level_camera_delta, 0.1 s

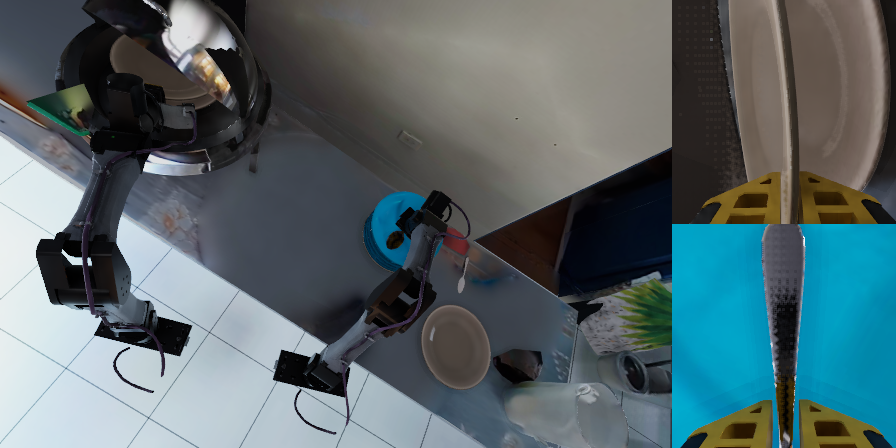R 509 885 388, 28 90 34, 73 3 -68, 9. L -235 700 572, 2 42 91, 0 91 -42, 4. Camera 988, 26 89 37, 96 -28 0

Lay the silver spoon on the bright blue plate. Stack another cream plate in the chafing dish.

R497504497498500500491 L507532507496504500496
